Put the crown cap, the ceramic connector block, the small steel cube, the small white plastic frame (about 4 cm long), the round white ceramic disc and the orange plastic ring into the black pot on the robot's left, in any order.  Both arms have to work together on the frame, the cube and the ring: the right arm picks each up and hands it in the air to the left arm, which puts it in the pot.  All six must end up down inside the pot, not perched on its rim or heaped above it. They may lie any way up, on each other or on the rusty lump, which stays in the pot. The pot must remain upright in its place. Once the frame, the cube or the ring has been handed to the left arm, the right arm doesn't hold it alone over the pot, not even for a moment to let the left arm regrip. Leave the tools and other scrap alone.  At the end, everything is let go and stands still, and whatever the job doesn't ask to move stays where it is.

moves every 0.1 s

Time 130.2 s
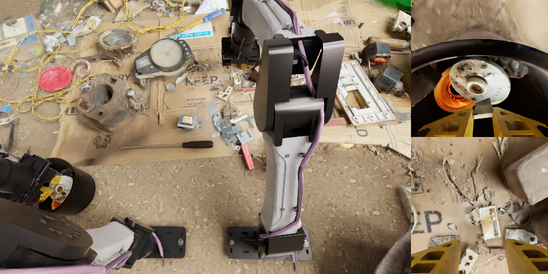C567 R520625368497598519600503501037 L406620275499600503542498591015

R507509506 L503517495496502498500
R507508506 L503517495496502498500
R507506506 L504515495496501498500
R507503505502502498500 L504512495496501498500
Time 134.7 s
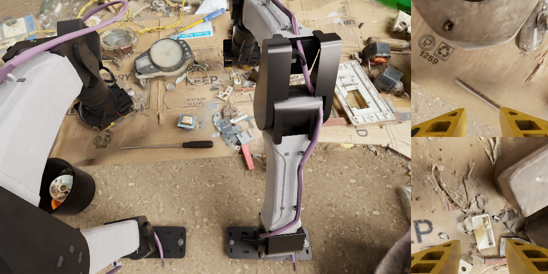C567 R521627369499598520600501500037 L443611317487598515579501561027

L525492549513506504500
L525488552514506504500
L525486553515506503500
L526486554515507503500
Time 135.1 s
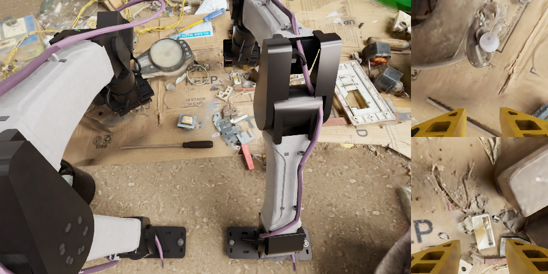C567 R521627369499598520600501500037 L451614328484596521585502552027

L526488552515507503500
L527489552515507503500
L528489552515507502500
L526494552514508502500
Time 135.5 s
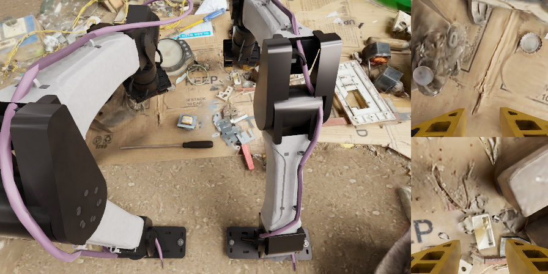C567 R522627369499598520600501500037 L458616338483595527590503544027

L525498552514508502500
L522500549514508502500
L517494540513506501500
L512494535512505500500
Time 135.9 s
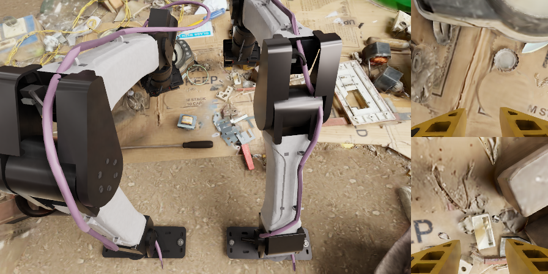C567 R522627369499598520600501500037 L465623348482593533593505537027

L509493533511503499500
L508496531511503499500
L508497528510502498500
L508495526509502498500
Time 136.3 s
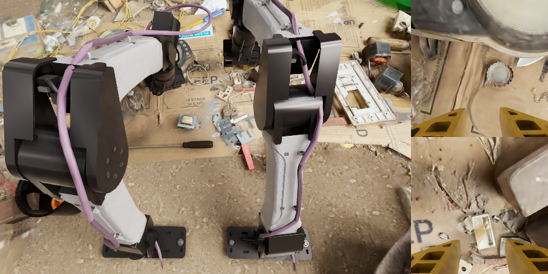C567 R522627369499598520600501500038 L465626352482592536593504536027

L508494523508502498500
L508495521507502498500
L508493521508502498500
L508492521508502498500
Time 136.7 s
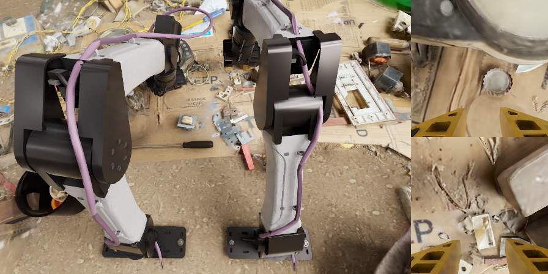C567 R522627369499598520600501500038 L465629354482591536594505535027

L508492521508502498500
L508491519507502498500
L507489517507502498500
L507486516507501498500
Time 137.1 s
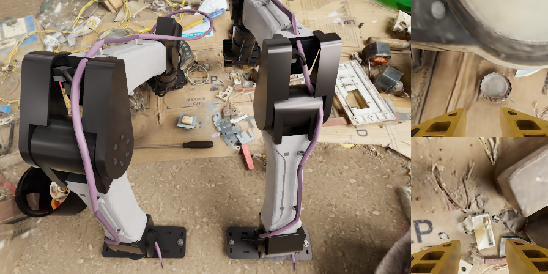C567 R522627369499598520600501500038 L466631355482591537594505534027

L507485516507501498500
L507485515507501498500
L507486515507501498500
L506487514507501498500
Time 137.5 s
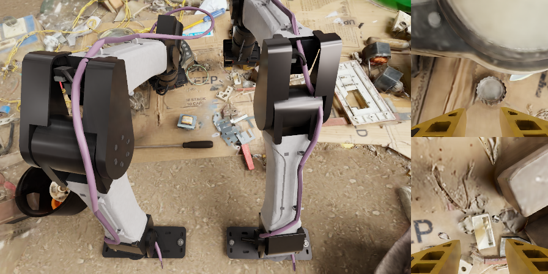C567 R522627369499598520600501500038 L467630357483590539594503534027

L504489511505501498500
L502493506503500499500
L502495503
L501498500
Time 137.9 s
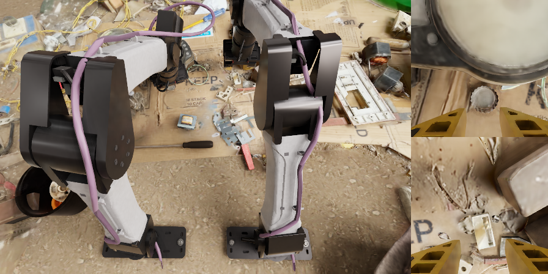C567 R522627369499598520600501500038 L467628359483589543594502534027

hold
hold
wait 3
R500509499 L501508499500500499521
R500516498 L500515498500500499521
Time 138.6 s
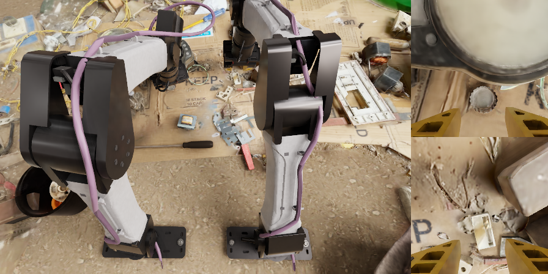C567 R522629369499598519600501500038 L467628360484589543594501534042

R500518499 L500518498500500500512
R499513505 L499523497
R499508510505500501500 L499524499
R498508511505500501500 L499525499
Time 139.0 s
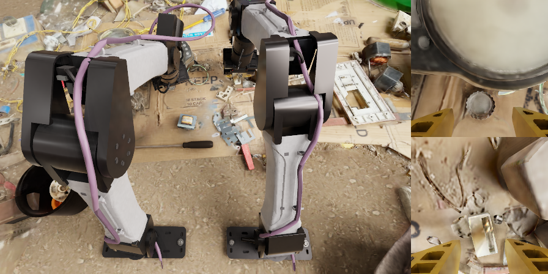C567 R522634367499598518600501500038 L468630361484588545594499534048

R499509509503500501500 L498526498
R499508508 L498525496497500500500
R499510508 L498523497
R500513508 L498523497497500501500
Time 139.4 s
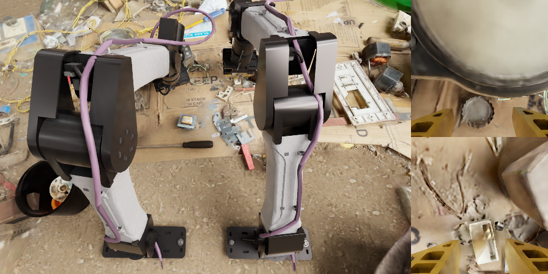C567 R522635369499598520600501500038 L468633362485588546594499533048

R500515507 L497523497497500501500
R500514505 L497521496496500501500
R500512504 L496518495496500501500
R500509504 L496516494496500501500
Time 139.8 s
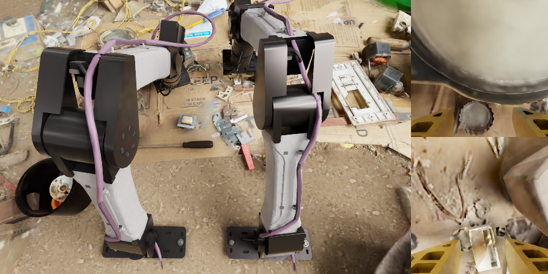C567 R522636369499598520600501500038 L468634362485588546594499533048

R500509504 L496515494497500501500
R500509503 L497515494497500501500
R500509503 L496515494497500501500
R500508503 L497514494496500501500
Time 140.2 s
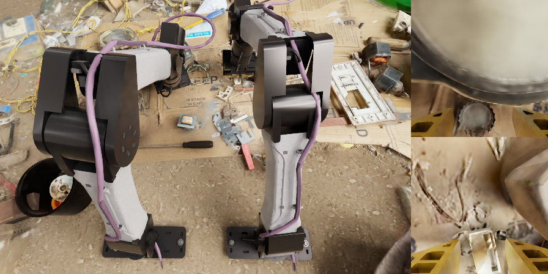C567 R521637370499598520600501500038 L468636362485588545594499533048

R500505502 L498510495497500501500
R500502502 L499504498
R500499502
R500499502
R500499502
R500499502
R500499502
R500499502
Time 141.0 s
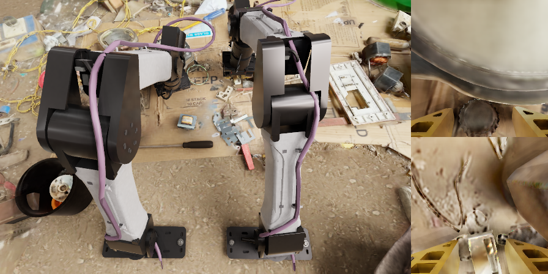C567 R521638370499598520600501500038 L468638361484589543594501533048

hold
hold
hold
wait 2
R500499499500500499495 L500500500500500500495
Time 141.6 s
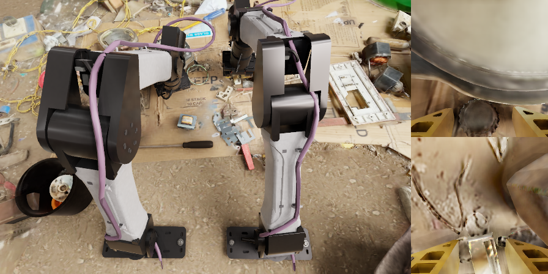C567 R521638370499598520600501500038 L468638361484589543594501533048

R500499499500500499495 L499500499500500500495
R500499499500500499490 L500500500500500500490
R500499499500500500490 L500500500500500500490
R500499499500500500490 L500500499500500500490
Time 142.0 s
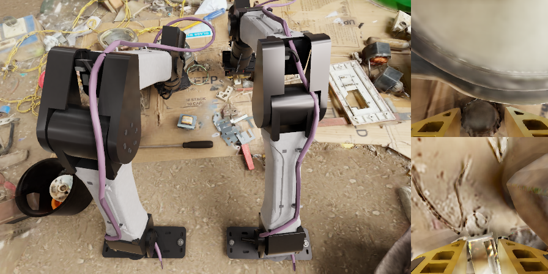C567 R521638370499598520600501500024 L468638361484589543594501533034

R500499499500500500490 L500500500500500500490
R500499499500500500490 L500500500500500500490
R500499499500500500490 L500500500500500500490
R500499499500500500495 L500500499500500500495
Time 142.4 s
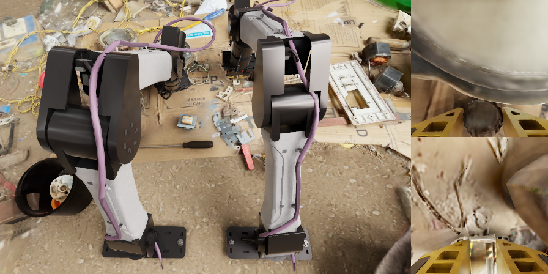C567 R521638370499598520600501500020 L468638361484589543594501533031

R500499499500500500495 L500500500500500500495
R499489499500499500495 L500487498500500500495
R500479499500500500505 L500474496500500500505
R495465493499501502500 L501454490499499499500
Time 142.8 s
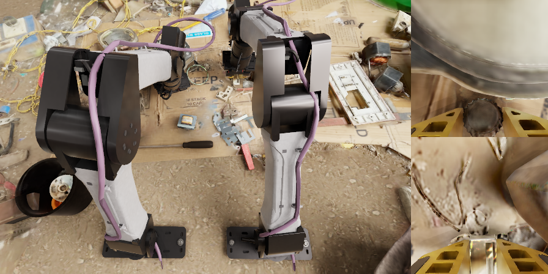C567 R521637370499598519600501500020 L468638359484590541594502533031

R491452489499503505500 L501434486500498499500
R488453485497505508500 L498426485501496497500
R486454484497507510500 L493432480500494496500
R484459485496508512500 L490446473497492496500
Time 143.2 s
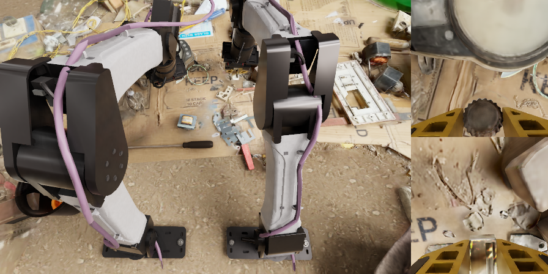C567 R519628368494599516600507495020 L467619355484590541594501535031

R482466484495508512500 L484464465494492495500
R481470484495508513500 L479472462494491495500
R480471484495508513500 L476474460495491494500
R485474487497507510500 L483481469497493495500
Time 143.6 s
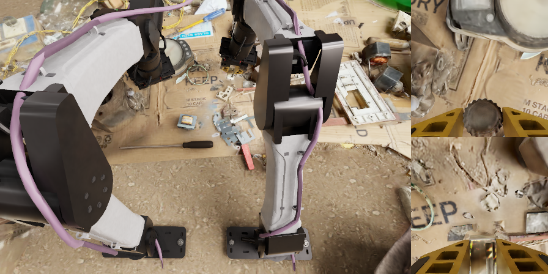C567 R515625364485598511598517486020 L460611345483592534591501542031

R483472489498507510500 L483487467496494495500
R482470489498507511500 L481491466496494495500
R479469488498508512500 L476492460495493494500
R482471491499506510500 L483490471497495495500
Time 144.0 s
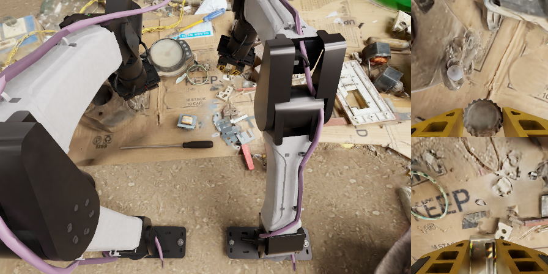C567 R512622362477597508594524477020 L452609335484595528587500549031

R481470490499506510500 L484489472498496495500
R480471489498506511500 L483491470497496495500
R479470488497507512500 L477492462496495495500
R483472490499505510500 L483491471497496496500
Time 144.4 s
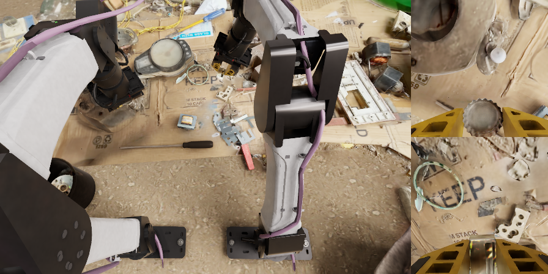C567 R508619360469595506590531470020 L445608326485596524584499555031

R482471490498506511500 L485491471497498496500
R480471488498506511500 L484492469496498495500
R478471486497507513500 L479493463496496495500
R482475487498505510500 L485493471497497496500
